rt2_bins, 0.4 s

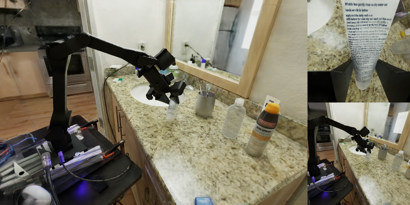R 406 -244 90, 49 -35 -80, 3 -91 41, 36. Camera -91 -579 392, 66 60 -46, 68 -73 2

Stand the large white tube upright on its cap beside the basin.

0 123 108 133 157 53 88 255
